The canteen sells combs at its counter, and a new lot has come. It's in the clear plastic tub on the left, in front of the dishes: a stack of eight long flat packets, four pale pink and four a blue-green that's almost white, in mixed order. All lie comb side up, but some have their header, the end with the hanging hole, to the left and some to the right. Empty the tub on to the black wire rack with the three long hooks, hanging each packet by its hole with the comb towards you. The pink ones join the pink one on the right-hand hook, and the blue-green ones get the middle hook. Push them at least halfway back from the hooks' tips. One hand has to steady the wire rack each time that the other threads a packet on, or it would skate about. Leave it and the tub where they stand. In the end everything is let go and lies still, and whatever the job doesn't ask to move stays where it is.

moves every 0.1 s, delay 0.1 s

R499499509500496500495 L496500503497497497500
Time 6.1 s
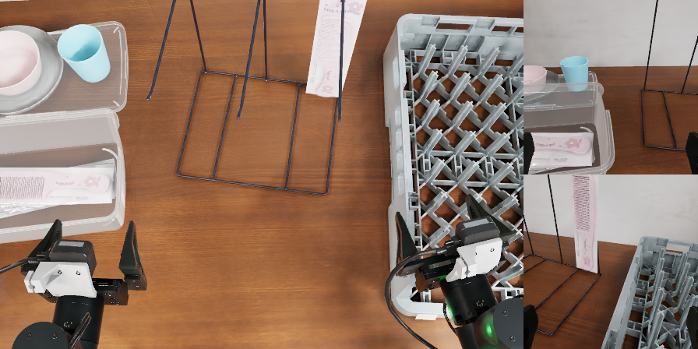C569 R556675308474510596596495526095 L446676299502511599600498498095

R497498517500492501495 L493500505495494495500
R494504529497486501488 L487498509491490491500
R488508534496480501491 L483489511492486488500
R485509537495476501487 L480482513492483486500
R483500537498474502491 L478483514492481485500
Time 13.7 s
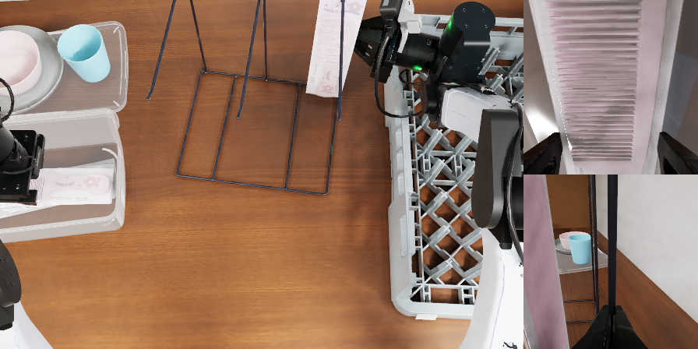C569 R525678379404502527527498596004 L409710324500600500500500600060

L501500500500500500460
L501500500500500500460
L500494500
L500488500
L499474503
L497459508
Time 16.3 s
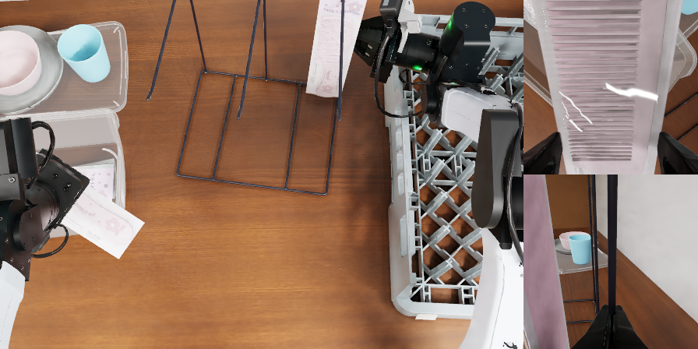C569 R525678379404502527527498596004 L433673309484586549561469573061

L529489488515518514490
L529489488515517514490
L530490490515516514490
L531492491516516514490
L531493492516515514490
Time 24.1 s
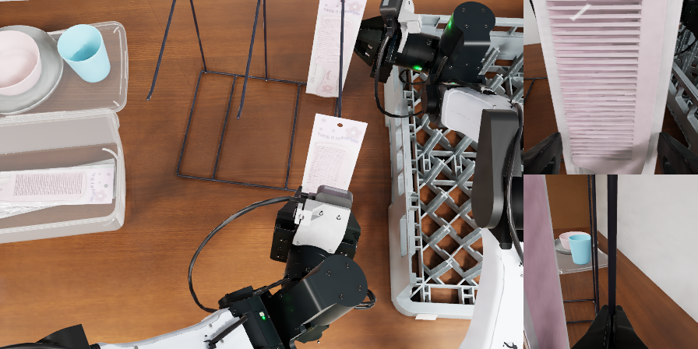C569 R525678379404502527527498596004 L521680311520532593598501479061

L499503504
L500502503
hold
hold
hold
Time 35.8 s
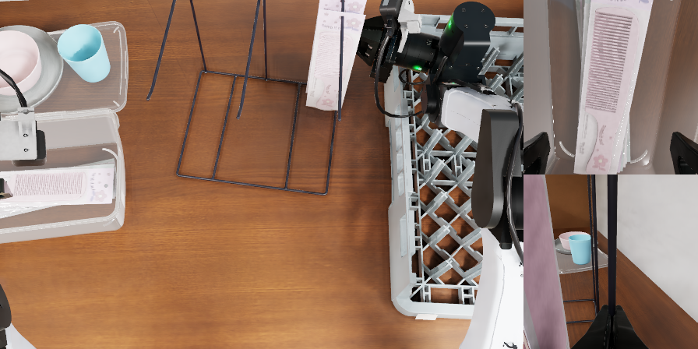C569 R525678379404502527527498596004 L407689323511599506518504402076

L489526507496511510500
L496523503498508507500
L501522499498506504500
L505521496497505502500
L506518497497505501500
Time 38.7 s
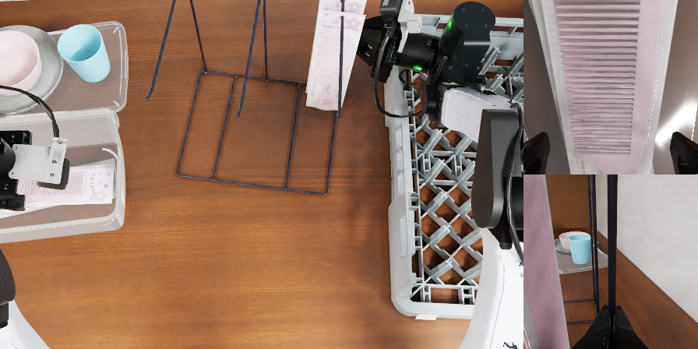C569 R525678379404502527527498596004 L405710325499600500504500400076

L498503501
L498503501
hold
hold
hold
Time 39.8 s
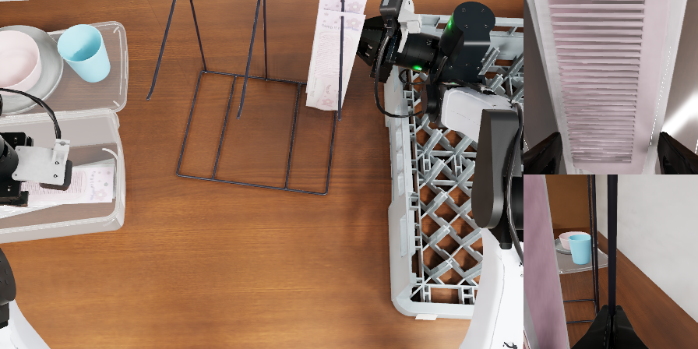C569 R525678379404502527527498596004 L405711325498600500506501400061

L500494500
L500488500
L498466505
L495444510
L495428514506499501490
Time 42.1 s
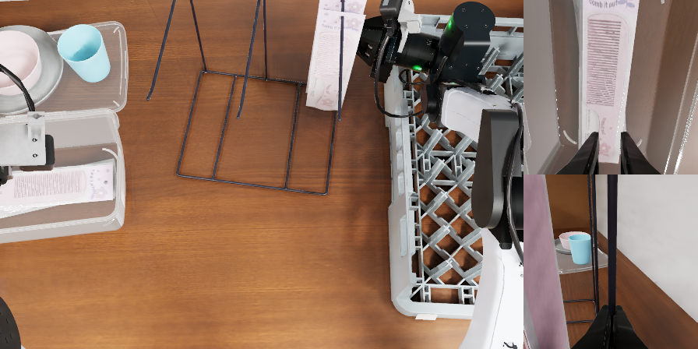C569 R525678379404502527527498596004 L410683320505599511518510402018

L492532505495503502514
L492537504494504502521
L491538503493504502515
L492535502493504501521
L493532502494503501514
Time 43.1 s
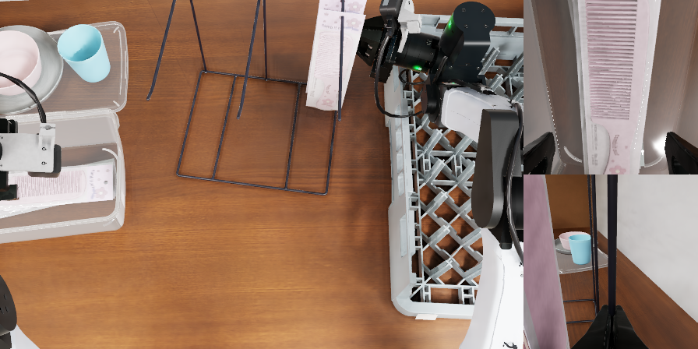C569 R525678379404502527527498596004 L406697324501600508512508401073

L496522500495502501500
L496521500496502501500
L496521499496502500500
L497518497495502500500
L498516497495502500500
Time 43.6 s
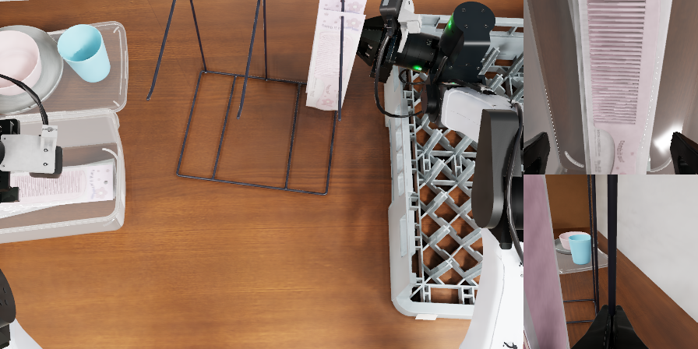C569 R525678379404502527527498596004 L405700325500600507511507401076

L498514497496501500500
L499513497496501500500
L499513497496501499500
L499513497496501499500
L499511498497501499500
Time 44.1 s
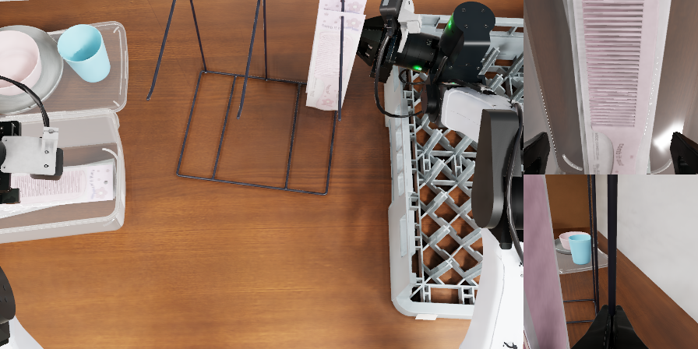C569 R525678379404502527527498596004 L405702325500600506510506401076

L499506499
L499502499
hold
hold
L499504499
L498507499
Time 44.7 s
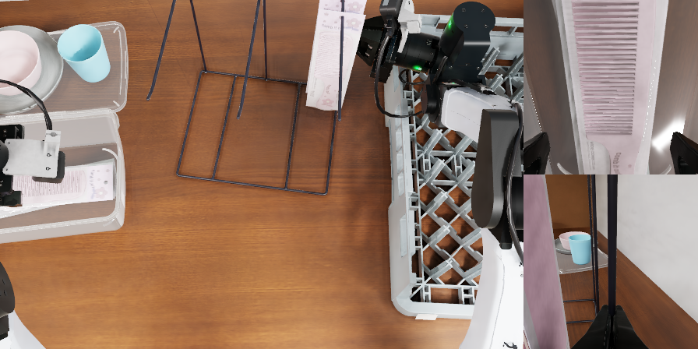C569 R525678379404502527527498596004 L405704325501600504509504401076

L498510498
L498511498
L498510497
L498509497
L498508497
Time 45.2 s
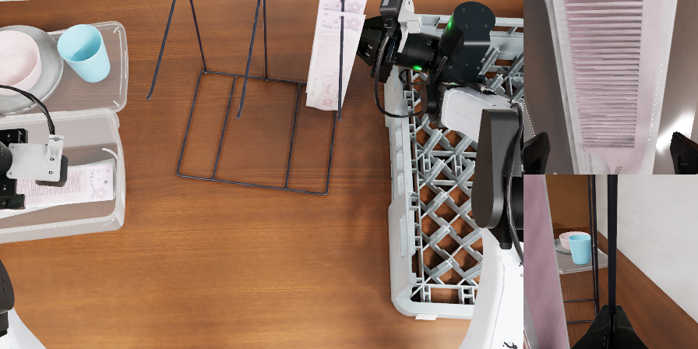C569 R525678379404502527527498596004 L405708325501600504509504400076

L498509497
L498508498
L498505498
L498502498
L498500499
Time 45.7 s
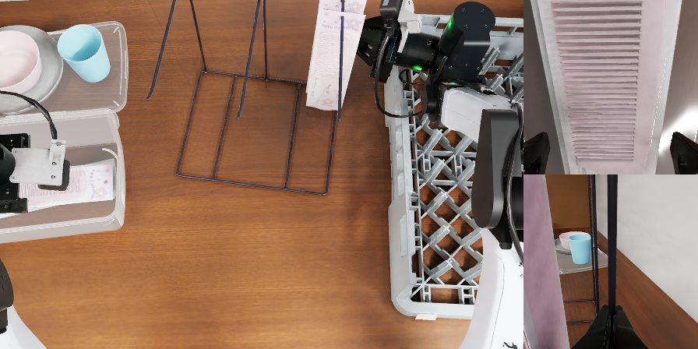C569 R525678379404502527527498596004 L405711324501600504509503400076

L498500499
hold
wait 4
L500501500
hold
hold
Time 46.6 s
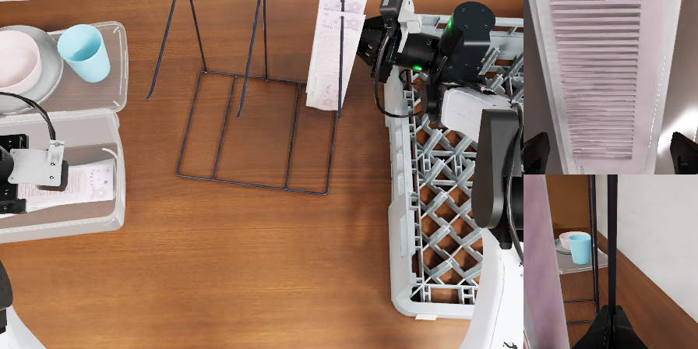C569 R525678379404502527527498596004 L404711324501600504510503401076

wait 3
L500502500
L500502500
L500502500
hold
hold
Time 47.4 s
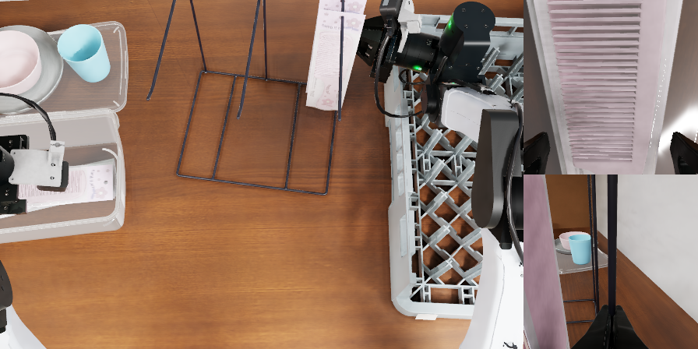C569 R525678379404502527527498596004 L404711324501600504510503401076

hold
L500501500500500500460
L500500500500500500460
L500500500500500500460
L500500500500500500460
L501500500500500500460
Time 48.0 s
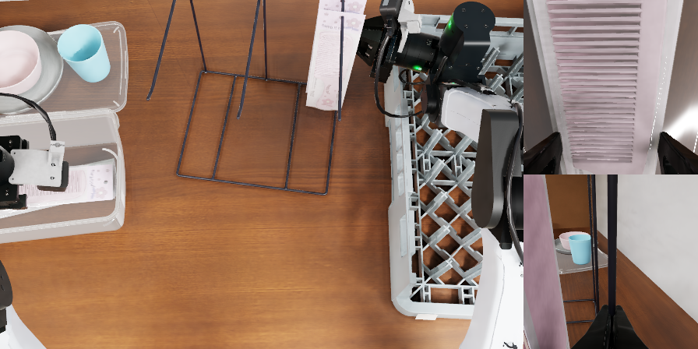C569 R525678379404502527527498596004 L404712324501600504510504401061

L500494500
L500489499
L498467504
L496444510
L495426514505499502490
L497422510508499503490
L511427496510494498490
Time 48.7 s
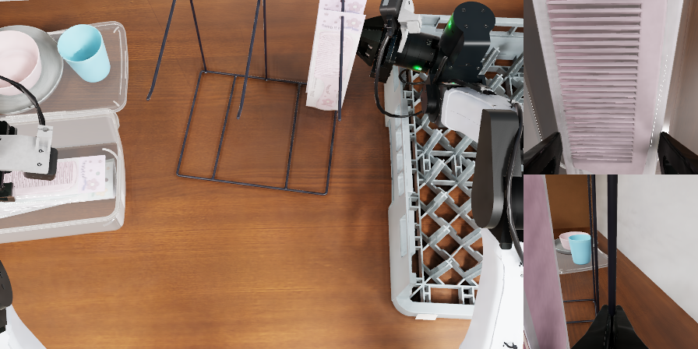C569 R525678379404502527527498596004 L404699323503600498509498400061

L521428489515490494490
L531434485518485490490
L537444481519483486490
L542458477516483483490
L542466478514483482490
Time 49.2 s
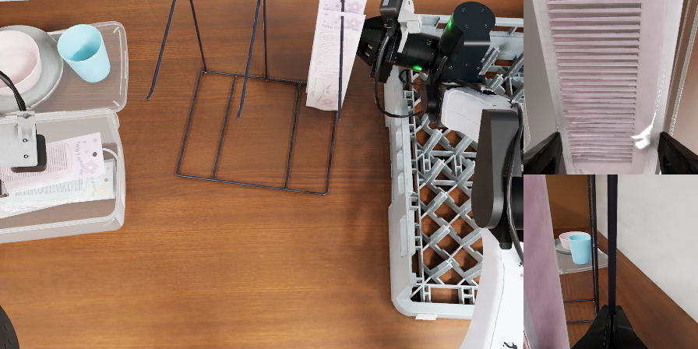C569 R525678379404502527527498596004 L412677317510599513522511403061

L534472485512487485490
L536474488512487485490
L539475488513486484490
L536477490512488486490
L541478491512488486490
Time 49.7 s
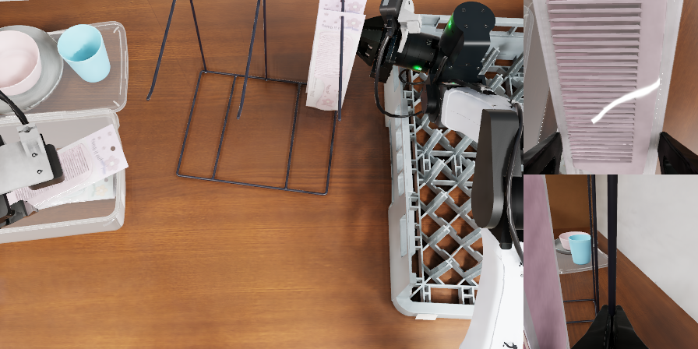C569 R525678379404502527527498596004 L424670309521594528540518410061

L545481492513487485490
L545484491510489485490
L547485492510489485490
L549489493510488485490
L550492492509488484490
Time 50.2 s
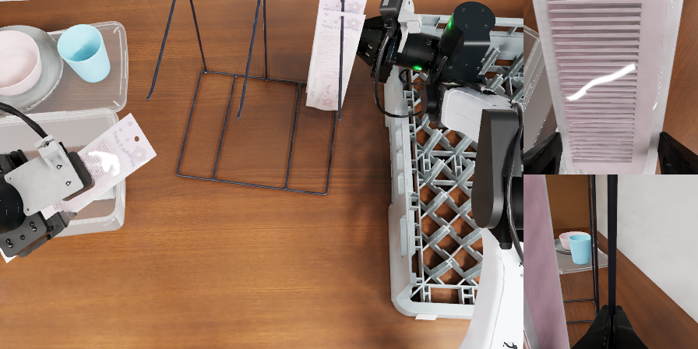C569 R525678379404502527527498596004 L437667306527585545554525420061

L550493491508487484490
L550496492507487483490
L549499491506486484490
L531498493502488488490
L528499494502486488490
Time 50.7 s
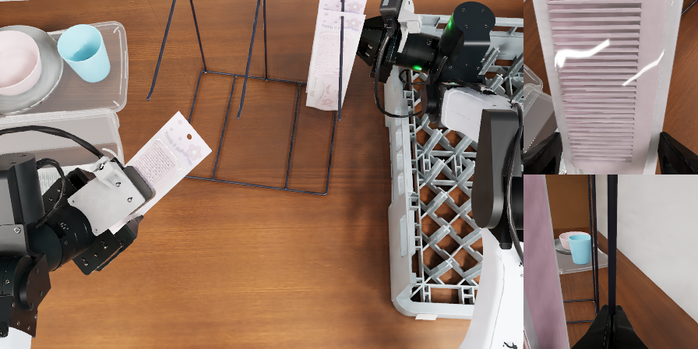C569 R525678379404502527527498596004 L457668304534573559566526429061

L532500497505486488490
L540501493506486487490
L525499494503486490490
L522499496503484490490
L526499498506484490490
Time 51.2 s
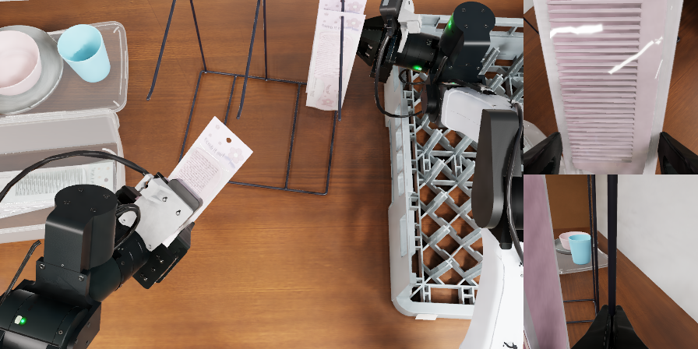C569 R525678379404502527527498596004 L472671303536566566574522437061

L534500496508484488490
L519498498505485491490
L517498500505483490490
L524498501507483489490
L533501498508484488490
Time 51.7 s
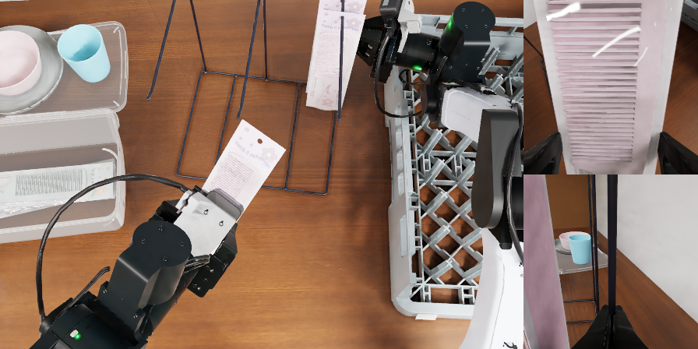C569 R525678379404502527527498596004 L487672302536555575583519447061

L518501499505485492490
L516500500505484491490
L523496501508484489490
L533499498509484488490
L518500498506486492490
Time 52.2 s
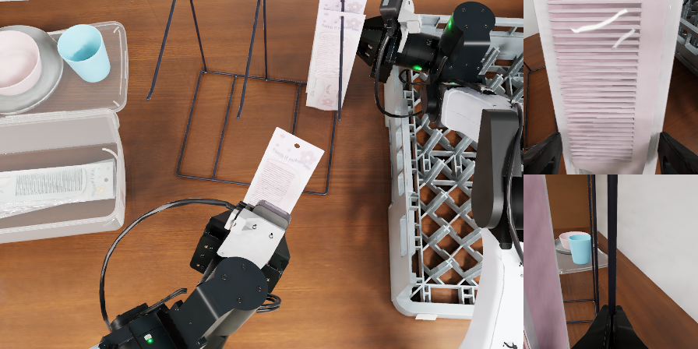C569 R525678379404502527527498596004 L502675301533545583590513458061

L517498499506486491490
L525491500509485487490
L534494498509486487490
L525489500508488489490
L519483509507489489490
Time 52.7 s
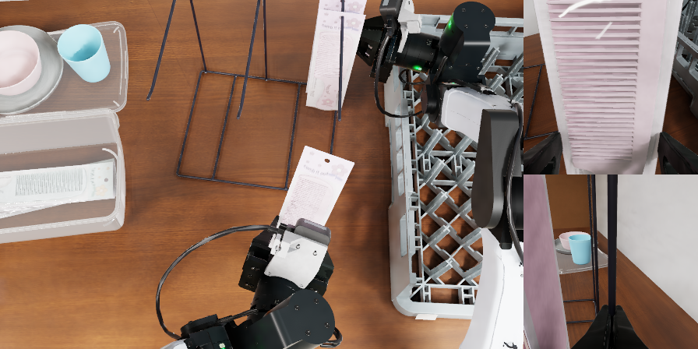C569 R525678379404502527527498596004 L514682300525538589595510470061

L516481515507491489490
L517484517506493491490
L512486512504495493490
L508486512503497495490
L505484514503497495490
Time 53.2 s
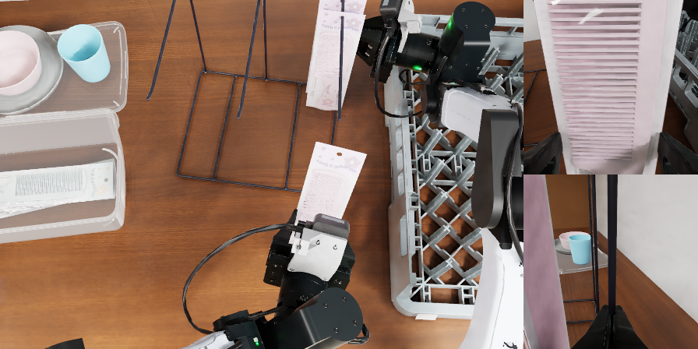C569 R525678379404502527527498596004 L519683304521532593597505477061

L505484515503498495490
L507485513503499496490
L508486512502500496490
L509486511502501496490
L509486511502501496490
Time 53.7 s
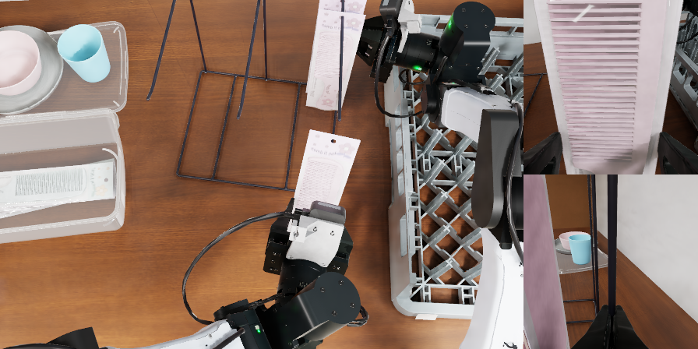C569 R525678379404502527527498596004 L518683308518530594598504480061

L509485508502501496490
L509485505502501496490
L509484503502501496490
L509484503502501496490
L509484503502500495490
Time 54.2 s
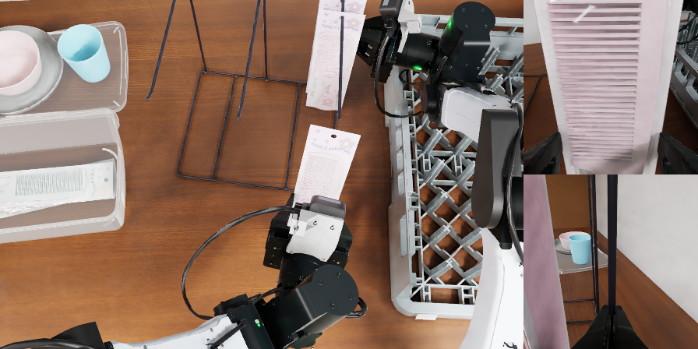C569 R525678379404502527527498596004 L518683310518531593598505479061

L508484503502500495490
L506488502502500496490
L503493501
L502495500
L501496500
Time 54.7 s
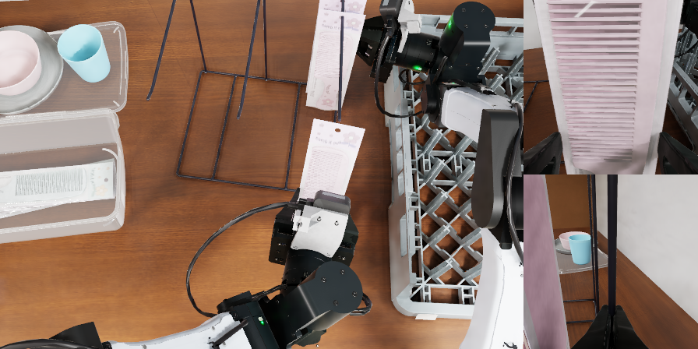C569 R525678379404502527527498596004 L520680311519528594598502479061

L501497500
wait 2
L501499501
L501500503
L501501504
L501504506
L500506507
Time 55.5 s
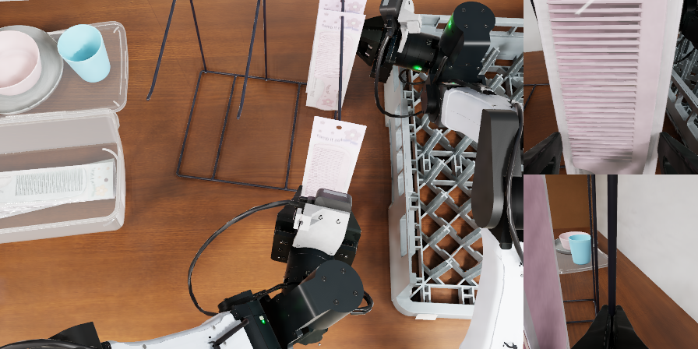C569 R525678379404502527527498596004 L521679311520527594598500479061

L500508507
L500508505
L500506503
L500505502
L500505502
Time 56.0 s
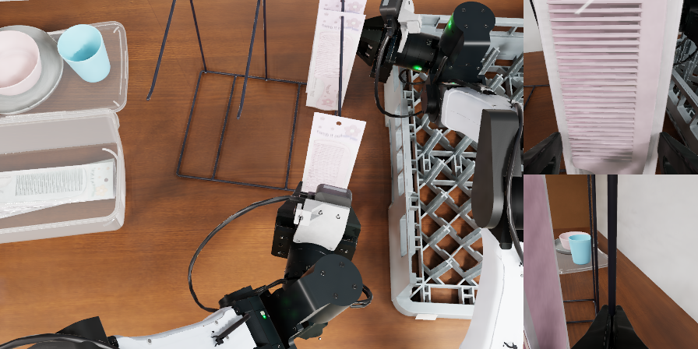C569 R525678379404502527527498596004 L521679313520527594598500479061

L500505502
L499505502
L499504502
L500503501
L500502500
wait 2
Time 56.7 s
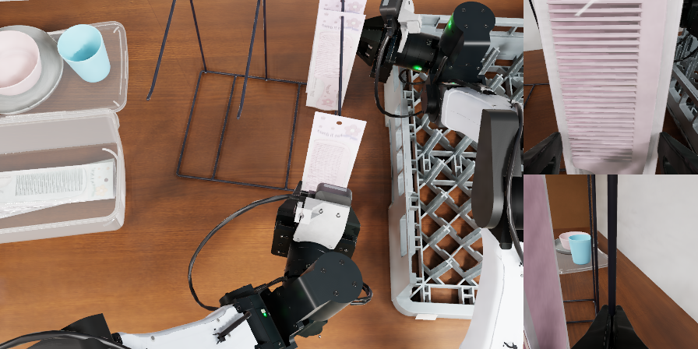C569 R525678379404502527527498596004 L521680314520528594598501479061

hold
L500502503
L501503505
L501503505
L502503505
L502501505
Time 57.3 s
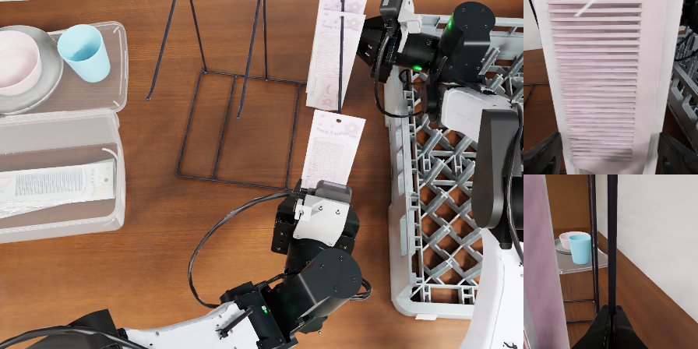C569 R525678379404502527527498596004 L521681315519528594598501479061

L502502506
L501502505
L501501504
hold
hold
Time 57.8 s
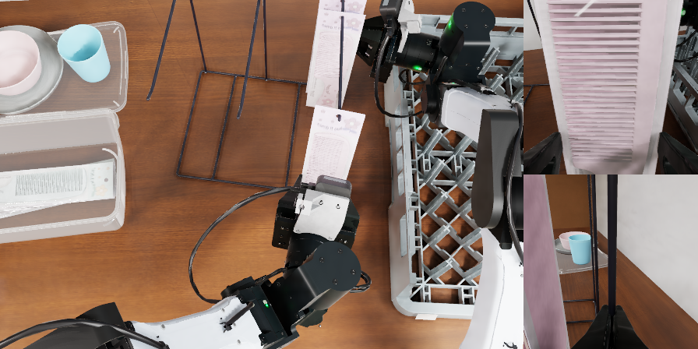C569 R525678379404502527527498596004 L521682317519528594598501479061

hold
hold
L501501503
L501502505
L501504507
L502504508
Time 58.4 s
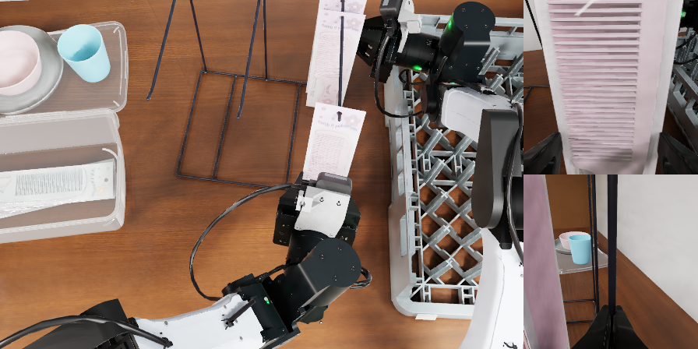C569 R525678379404502527527498596004 L521682318520528594598501480061

L502503511501500500490
L503502512503500500490
L503503514503500500490
L503503515503500501490
L503502518504500501490
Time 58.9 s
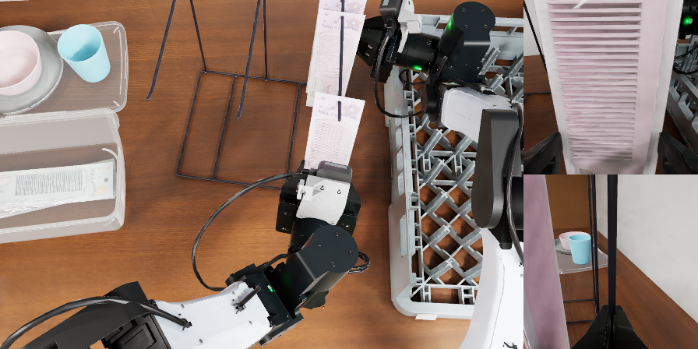C569 R525678379404502527527498596004 L522683323519524595598500481061

L503502520505500501490
L503503523505500501490
L503503524505500501490
L504503524505500501490
L504503524506500501490
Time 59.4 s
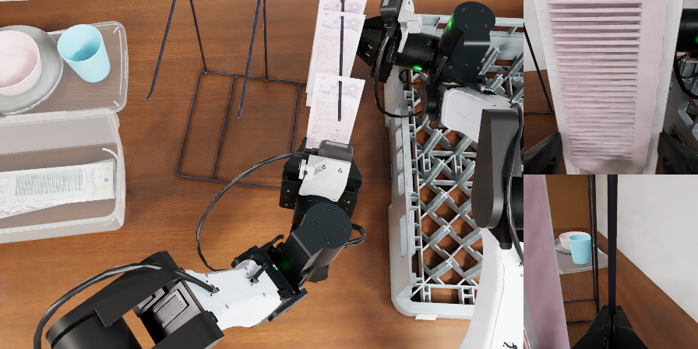C569 R525678379404502527527498596004 L523684333518516597598500482061

L504503524506500501490
L503502524505500501490
L503502524505500501490
L504502524505500500490
L504502523504500501490
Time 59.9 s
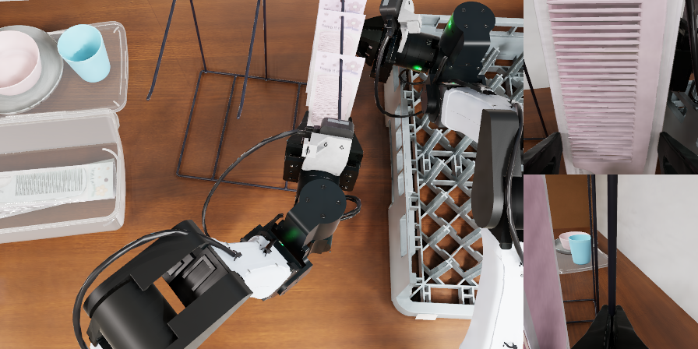C569 R525678379404502527527498596004 L524684344516507598599500484061

L503502521
L503501519
L503501517
L503502512
L503502509
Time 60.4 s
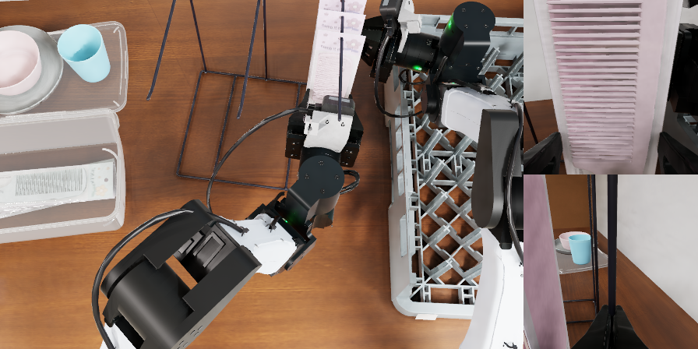C569 R525678379404502527527498596004 L524684353515504599599501485061

L503502508
L503502509
L503502509
L502502505
L502502505
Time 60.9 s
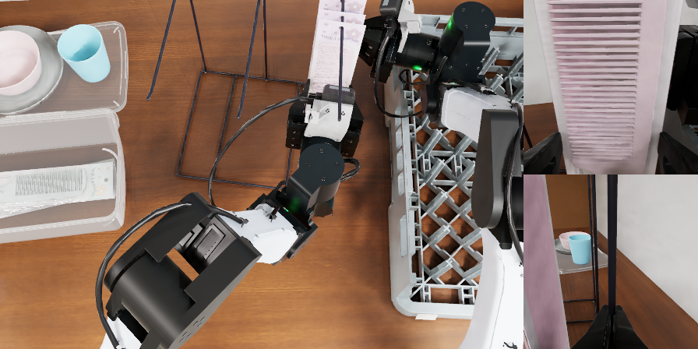C569 R525678379404502527527498596004 L525684357515504599599501485061

L503502506
L503502505500501500517
L502502503500501500517
L502502501500501500515
L502504500
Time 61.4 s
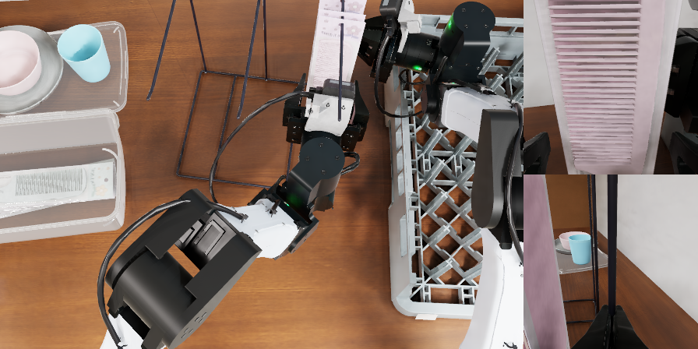C569 R525678379404502527527498596004 L525683359515503599599501485076

L501505499
L501505499
L501504499
L500504499
L500503499
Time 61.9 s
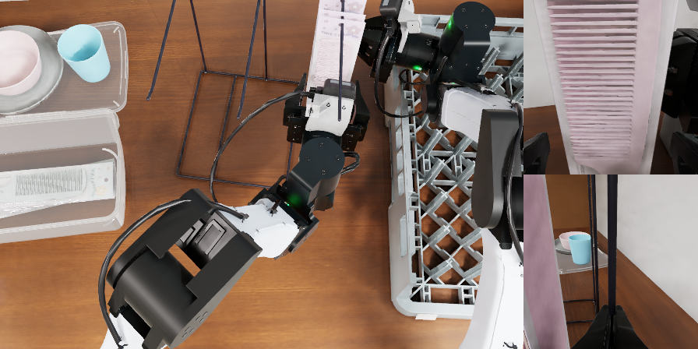C569 R525678379404502527527498596004 L525684359516503599599501484076

L500503499
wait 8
L497502486
L494503472
L490502461498500501500
L490489456
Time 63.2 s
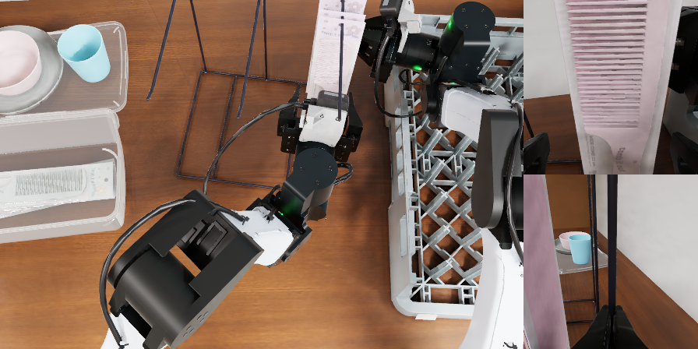C569 R525678379404502527527498596004 L523690354516507598599503483076

L491475455502500496500
L492472468503499495500
L485476472500499496500
L476478472498499497500
L471476468497500497500
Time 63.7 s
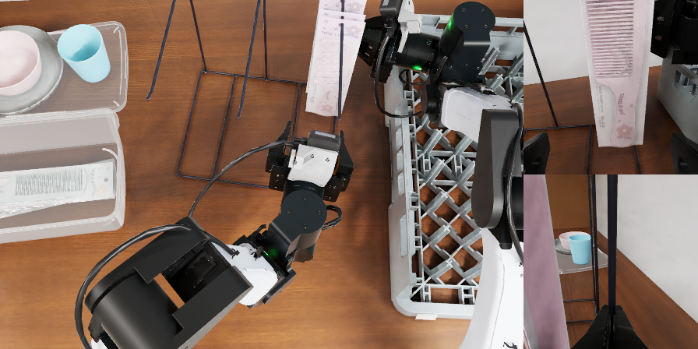C569 R525678379404502527527498596004 L518689340518510598598505481076

L480477476498500496500
L480479477498501496500
L477483474496502497500
L471482469495502497500
L480479478498502495500
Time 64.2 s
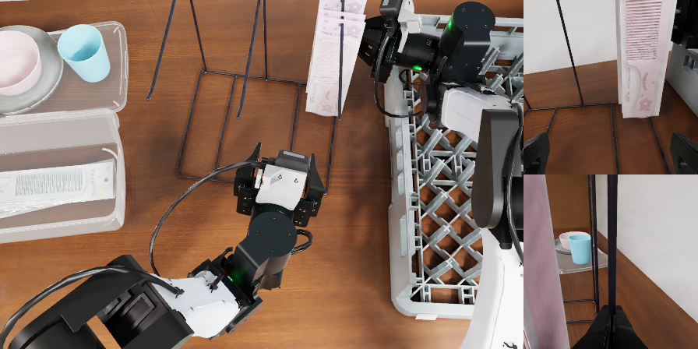C569 R525678379404502527527498596004 L507686329518517597598506480076

L478480481497503496500
L474487480494505499500
L465484478494505500500
L476481485498504497500
L476484488497506499500
